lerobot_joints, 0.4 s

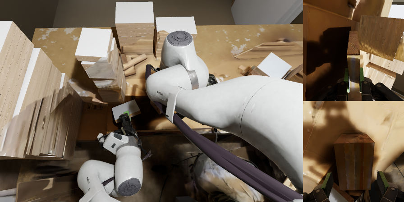R joints 8 14 10 -121 -3 135 76, 545 -129 122, 0 -1 -100, -82 -57 0, 87. L joints 71 -50 -130 -153 -44 208 -138, 459 54 70, 83 9 -55, 53 22 82, 20. Camera 217 -28 822, 38 -4 -92, -5 -100 2
{"right_j1.pos": 8.0, "right_j2.pos": 14.0, "right_j3.pos": 10.2, "right_j4.pos": -121.3, "right_j5.pos": -2.9, "right_j6.pos": 134.7, "right_j7.pos": 75.6, "right_grip.pos": 100, "left_j1.pos": 70.7, "left_j2.pos": -50.3, "left_j3.pos": -129.8, "left_j4.pos": -152.6, "left_j5.pos": -44.0, "left_j6.pos": 208.5, "left_j7.pos": -137.5, "left_grip.pos": 23}

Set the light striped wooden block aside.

{"right_j1.pos": 8.0, "right_j2.pos": 14.0, "right_j3.pos": 10.2, "right_j4.pos": -121.3, "right_j5.pos": -2.9, "right_j6.pos": 134.8, "right_j7.pos": 75.6, "right_grip.pos": 100, "left_j1.pos": 70.5, "left_j2.pos": -51.0, "left_j3.pos": -130.0, "left_j4.pos": -152.6, "left_j5.pos": -44.5, "left_j6.pos": 208.5, "left_j7.pos": -137.0, "left_grip.pos": 0}
